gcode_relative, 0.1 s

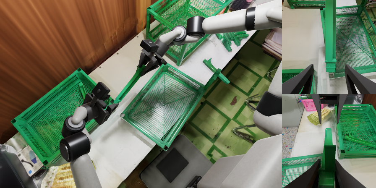R 466 -37 292, -3 88 -47, 100 3 0, 20. L 464 113 251, 2 -80 -60, -100 -3 0, 47. Camera 216 195 861, 29 -27 -92, -68 -73 0

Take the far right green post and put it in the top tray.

T1 G91 G1 X0.0 Y0.0 Z0.0 A0.0 B0.0 C0.0 S0.0
T2 G91 G1 X2.1 Y-2.9 Z-1.5 A0.1 B-0.4 C0.4 S47.6
